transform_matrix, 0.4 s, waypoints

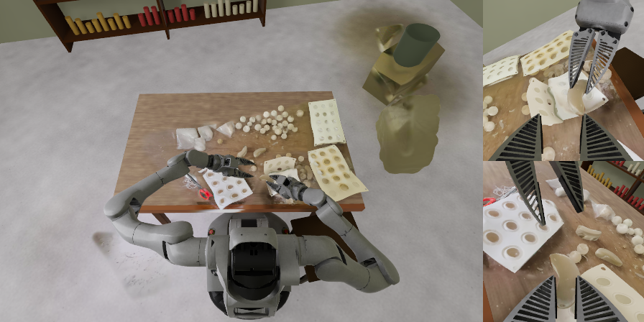R 419 -113 124, 59 51 -62, 78 -54 30, 25. L 456 -16 167, 14 -78 -61, -93 11 -36, 54. Camera -158 20 1288, 51 1 -86, -1 -100 -2
right matrix: 0.184 0.785 0.592 0.419 0.666 -0.543 0.512 -0.113 0.723 0.300 -0.622 0.124; gripper: 0.025
left matrix: -0.347 -0.927 0.141 0.456 -0.612 0.110 -0.783 -0.016 0.710 -0.359 -0.606 0.167; gripper: 0.054

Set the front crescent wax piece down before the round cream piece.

right matrix: 0.092 0.791 0.604 0.447 0.698 -0.484 0.527 -0.090 0.710 0.373 -0.597 0.141; gripper: 0.014
left matrix: -0.367 -0.921 0.133 0.456 -0.605 0.128 -0.786 -0.053 0.706 -0.369 -0.604 0.143; gripper: 0.056
